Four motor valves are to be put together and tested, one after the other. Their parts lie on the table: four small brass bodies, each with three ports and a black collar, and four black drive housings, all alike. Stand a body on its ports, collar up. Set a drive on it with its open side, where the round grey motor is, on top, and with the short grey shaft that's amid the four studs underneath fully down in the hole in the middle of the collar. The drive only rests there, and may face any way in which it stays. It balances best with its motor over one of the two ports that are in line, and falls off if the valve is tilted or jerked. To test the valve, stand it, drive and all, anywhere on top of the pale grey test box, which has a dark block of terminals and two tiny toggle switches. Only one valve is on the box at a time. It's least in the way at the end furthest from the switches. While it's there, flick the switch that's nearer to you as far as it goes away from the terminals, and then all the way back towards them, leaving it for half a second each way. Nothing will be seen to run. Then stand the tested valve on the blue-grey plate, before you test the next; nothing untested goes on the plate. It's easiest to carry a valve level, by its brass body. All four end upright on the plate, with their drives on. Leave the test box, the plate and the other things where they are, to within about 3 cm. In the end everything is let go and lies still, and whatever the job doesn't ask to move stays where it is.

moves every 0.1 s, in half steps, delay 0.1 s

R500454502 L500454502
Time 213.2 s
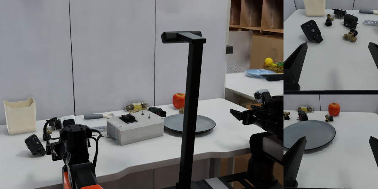C515 R588599565459494591591499541095 L434605505463503593593497537094

R499410506 L499408506498500500500
R495380515498500500500 L494380517494500499500
R491380523497500497500 L492384529491500496500
R484388535495500497500 L486396548485502495500
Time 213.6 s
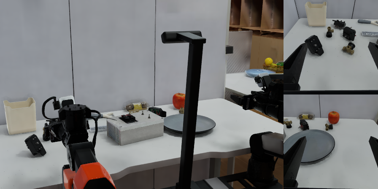C515 R587583567459495591591499541095 L434588506462502593593497538094

R480394547495500497500 L477404558483500494500
R478416553493500496500 L477434571479502493500
R476434552493500496500 L478460575477504491500
R477446550493500496500 L479478577475504491500
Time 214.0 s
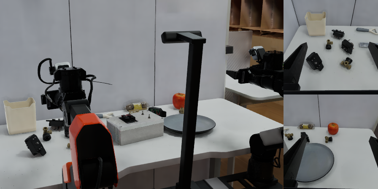C515 R583564575460499591591499540095 L431571516463511592593497537094

R487468532495500497500 L485490552483500494500
R487478540493502496500 L494506556480506496500
R482478553491502496500 L504518566477512493500
R471474567489500496500 L501520580475512493500
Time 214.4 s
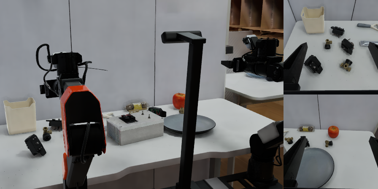C515 R580557583460504591591499541095 L428569526465523591593498536094

R480484543493500496500 L502520558481510494500
R468494534493494496500 L507530551480510496500
R453502537489490496500 L515536552478512495500
R440506550485488495500 L521542564474516496500
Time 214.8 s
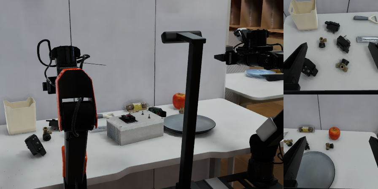C515 R574554592458510590590499543095 L429572536472535589595499531094

R460506532490494498500 L515532544480510498500
R457512519491492496500 L507518522490506498500
R442514512491488496500 L503504507
R426522519487484495500
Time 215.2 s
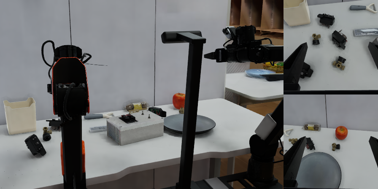C515 R565555598453517586588500548095 L431577543477544587597500525094

R450518512491488496500
R452518504493490494500
R440520495493488494500
R424526494489484494500
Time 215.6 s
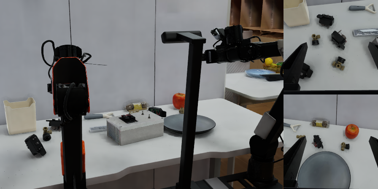C515 R554558600447523581584501555095 L431577543477544587597500525094

R448520495493488494500
R452518487495490495500
R445522482493488494500
R427528476491484492500
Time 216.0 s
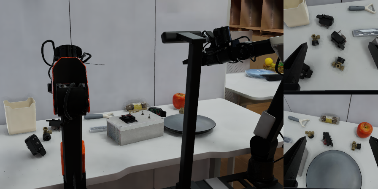C515 R545562600442528577580502560095 L431577543478544587597500525094

R454522486495490493500
R456520478495488495500
R449522471495488495500
R438526464495486493500
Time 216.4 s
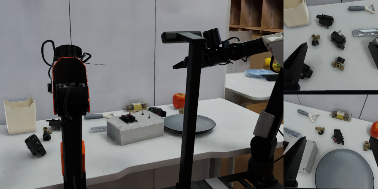C515 R533566595436534569574502567095 L431577543478544587597500525094

R456522474497490493500
R467516474497492495500
R473512476499492496500
R473512476499492496500
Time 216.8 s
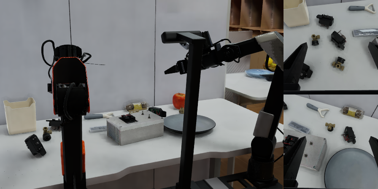C515 R525570591433537565570501571095 L431577543478544587597500525094

R478514481499494496500
R481510484499496496500
R486508487
R488506489498496498500
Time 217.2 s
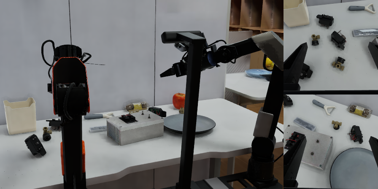C515 R520572587432539561567500575095 L431577543478544587597500525094

R490506490
R490508490
R488508487500496498500
R491506492
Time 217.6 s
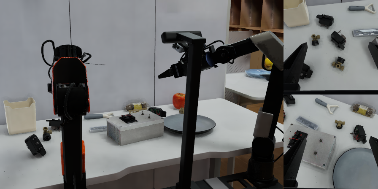C515 R518573585431540560565500576095 L431577543478544587597500525094

R497502497
hold
hold
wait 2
L501518515484502501484
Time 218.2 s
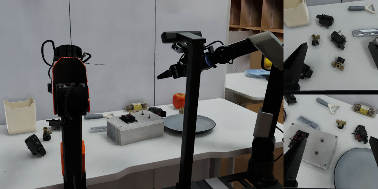C515 R517573584430541559565500576095 L431577543478544587597500525094

L500534531467506501484
L499546541459510501476
L501554543457510501484
L504558540455510500475
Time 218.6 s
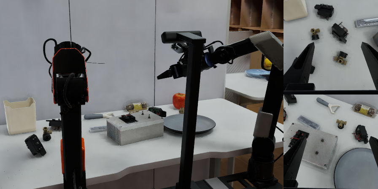C515 R517573584430541559565500576095 L430581547480557580598505521072

L504558538455512500483
R491516523497500487474 L505558532457512499490
R480534545493498474474 L504556528459510499500
R480532545493500476484 L506542520471508500500
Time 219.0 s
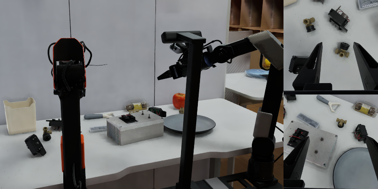C515 R516575586432545558563497577078 L431591553485578560599510511047

R486536548493502478471 L506538518474508498500
R488538555491500476473 L507540514470510498500
R490538555491500476484 L505538513473508500500
R494546556487500477479 L508542512472508498500
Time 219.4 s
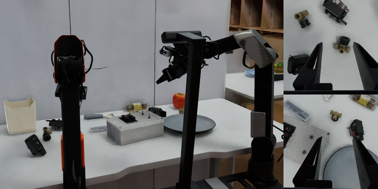C515 R513582595440559554561490578044 L432598555488588546599511504047

R498546557485498476481 L509542508470510498500
R502546558487500477488 L506538510471510500500
R506550557484500478500 L508540510472510498500
R511552554482498480500 L509540506472510498500
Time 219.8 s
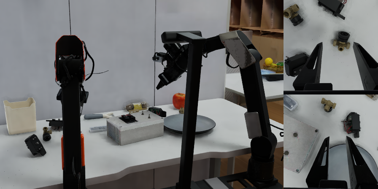C515 R513592604450573547558488581024 L432604556492595530599510496047

R514552556482500480500 L509540506472510498500
R519556553480500481500 L509540504472510498500
R522556550479500483500 L510540502472510498500
R527554547481500486500 L508538500474510498500
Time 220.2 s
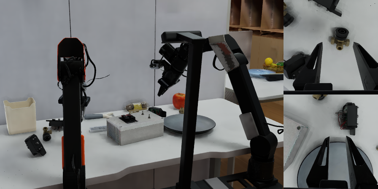C515 R515602614459584536554491584024 L433610556494599513599507488047

R519536533488502491500 L506528501482508498500
R517530524487502493500 L506522501484506499500
R518526520487500493500 L506518499486506499500
R518526520489500496500 L506518499488506499500
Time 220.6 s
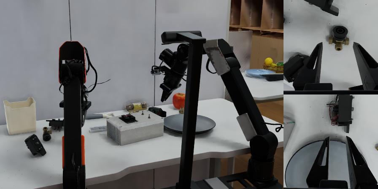C515 R519609619465590527553495585024 L434615556496600501598504483047

R519526518491502496500 L506516499488504499500
R514520513493502496500 L506512499490504500500
R510514510493500496500 L504510501492504500500
R510512510495500497500 L504508499494504499500
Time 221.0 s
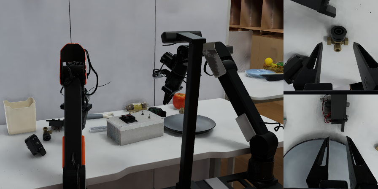C515 R522613622468592522553498585024 L435617556497600495598502481047

R510512510494500499500 L504508499494504499500
R510512510494500499500 L504508499494502501500
R510514510495502497500 L504508499494502501500
R507510508 L504506501
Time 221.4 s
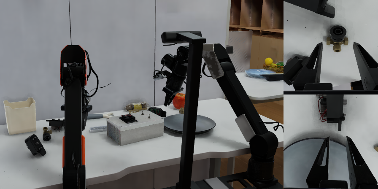C515 R523616623469593518552501585024 L435618555498600491598500479047

R503504503 L504502501
R503500503
R503500503
R503500503
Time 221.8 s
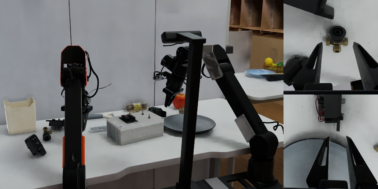C515 R523617624470594517553501585024 L435619555498599490598500479047

R503500503
hold
hold
hold
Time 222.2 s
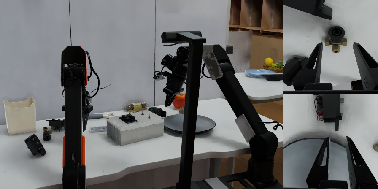C515 R524616624470594517553501585024 L436619555498599490598500478047

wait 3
R496516501 L498518498
R491530504 L498532498502500498500
R489536504 L497536493
R491532502 L497526493
R494520501 L497514495
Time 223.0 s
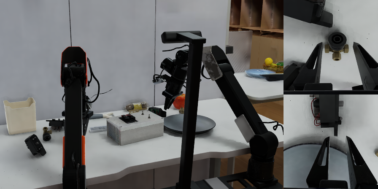C515 R523621625470594517553501585024 L436624555497599490598500478047

R494514499 L497512495
R492514500 L499512496
R494518501 L497514495
R494518499 L497514497
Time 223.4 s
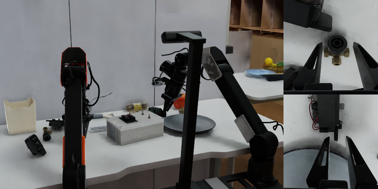C515 R522623626470594517553501585024 L436627555497599490598500478047

R494518499 L497514497
R492514500 L497512495
R494510499500500500489 L497506495500498498490
R496504499500500500489 L498500498502498498490
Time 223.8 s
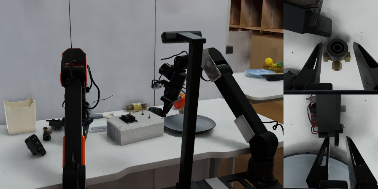C515 R521627626470594517553502585022 L435630554497599490598500478045

R498500498502500500494 L498498500502498498494
hold
hold
R496496499
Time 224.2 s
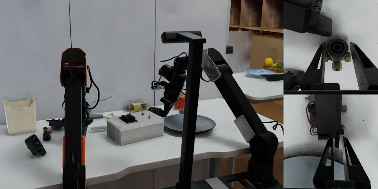C515 R521628626470594517553502585014 L435630554498600491598500478037

R498496500
hold
R500498500500500500487 L500500500500500500479
R500500500500500500487 L500500500500500500479
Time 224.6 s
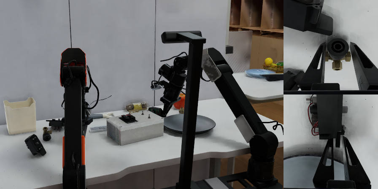C515 R521627626470594518553501585014 L435629554498600491598500479037

R500502500500500500495 L500500500500500500488
R500502500500500500495 L500500500500500500487
R500502502500500500495 L500500500500500500487
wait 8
L501476506503498505490
L503452513508494510490
R503474505 L507440526517488518490
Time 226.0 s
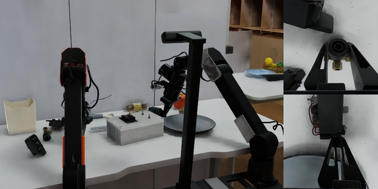C515 R521627625470594517553501585006 L435628554497600491598501481030

R508448510500502502495 L515440534524486522490
R529446527505502507495 L519452533524488520490
R548454541510504510495 L519462527523490515490
R566466545508506510495 L515468526521490515490
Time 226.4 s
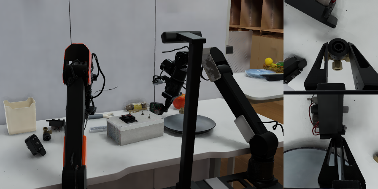C515 R522622627469594517553502585006 L436619559486599501599514492030

R544478526505504507495 L511478515514494509490
R544482522505504505495 L513480515515494507490
R553484522 L513478517519490508490
R569482529506504501495 L516474520520490511490
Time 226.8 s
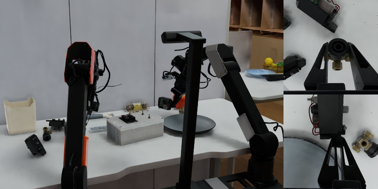C515 R534618634466592522554500584006 L438615563478597512597522503030

R554486524504506501495 L514480513513496507490
R552484517504504501495 L514480513515494505490
R558486515504502501495 L513478517519488508490
R575482520504506499495 L519474518521490509490
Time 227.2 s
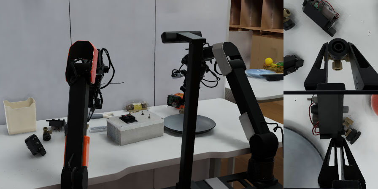C515 R545617639467591524556498583006 L440611566472594520596526512030

R555484518502506498495 L516480512515496505490
R551490511 L514482511515494505490
R559494511500502498495 L514478513519488506490
R577496515498506498495 L521476517521488507490
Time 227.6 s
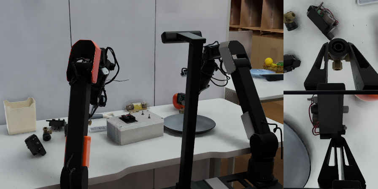C515 R556616642469591526558496582006 L442608568466590528593528522030

R557494510498506498495 L516482510513494505490
R552502505496504499495 L516484510513492505490
R556512504492502498495 L516480512519488506490
R574520506488506497495 L521478515521488507490
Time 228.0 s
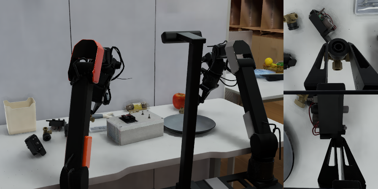C515 R568617644471592525559496580006 L444605570461585534590528533030

R552514507492506500495 L516484510513494505490
R534522503494504501495 L518484510517490506490
R527536500496500501495 L523478517527480508490
R521540498 L533478517531480509490
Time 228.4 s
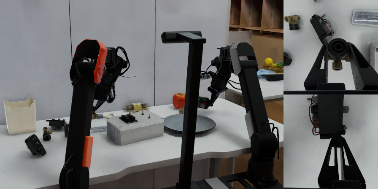C515 R577621645473594521561500579006 L446602572453579540585527546030

R515536495 L537482516530482511490
R503518497 L537486516530482513490
R499504496 L538492514530484513490
R498502498500500500508 L542494515532486513490
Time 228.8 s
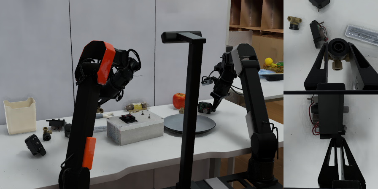C515 R580627645473594520562501578006 L452598575441565548574520564030

R498502498 L545496512532486513490
R498502498498500500518 L547500508532488513490
R498502498498500502518 L545504508528492512490
R498502498498500502512 L534504505518496510490
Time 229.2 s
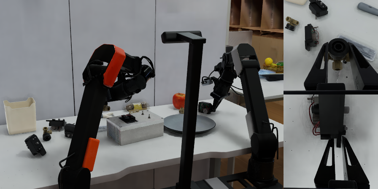C515 R580627645473594520562501578017 L458596577431548554565508576030

L524510503513500507490
L518514502511500504490
L516514499511500504490
L516512499509500504490
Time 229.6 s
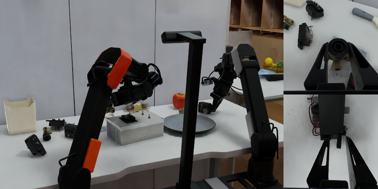C515 R580628645473594520562502578024 L462598578429540557564503577030

L516512499509500504490
L516510501509498504490
L514510501509498504490
L512506501505500503490
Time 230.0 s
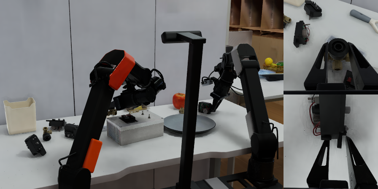C515 R580627645473594519562502578024 L464600578427536559562499578030

L508504500
L504498499
L504498501
L504496501
